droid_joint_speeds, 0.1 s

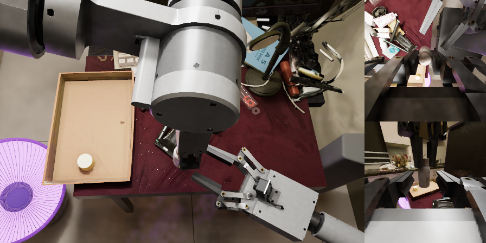R joints 109 -71 -144 -80 40 -20 -8, 343 -9 201, 51 86 1, 86 -51 0, 46. L joints -2 89 6 -81 -92 76 -11, 365 28 229, 0 0 -100, -100 -5 0, 24. Camera 193 61 756, 40 -5 -92, -5 -100 4

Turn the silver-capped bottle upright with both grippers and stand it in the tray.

[-0.01, 0.01, 0.02, -0.05, 0.02, 0.06, -0.01, 0.37, 0.14, -0.15, -0.07, -0.18, 0.18, -0.05, -0.03, 0.75]
